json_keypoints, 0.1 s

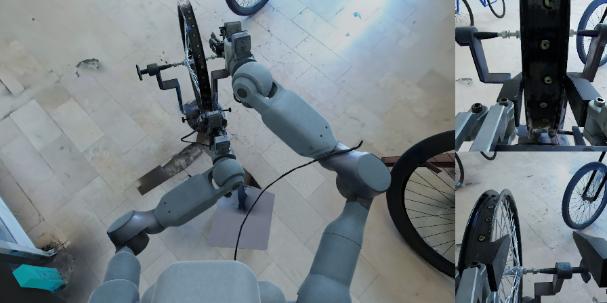R 794 -20 710, 89 24 -40, 25 -97 -1, 63. L 674 39 498, 95 25 -17, 25 -97 -3, 37. Camera 73 -27 1507, 38 0 -92, -1 -100 0
{"right": {"points": [687.6, -48.6, 758.0, 783.7, 19.6, 710.8, 804.3, -60.4, 709.5]}, "left": {"points": [559.2, 8.7, 517.9, 680.8, 11.3, 497.0, 666.4, 66.8, 498.7]}}

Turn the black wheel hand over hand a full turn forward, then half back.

{"right": {"points": [658.1, -111.2, 716.7, 755.7, -41.3, 675.0, 777.0, -122.7, 673.3]}, "left": {"points": [571.7, 11.0, 571.6, 691.9, 15.3, 546.3, 678.5, 66.8, 547.5]}}
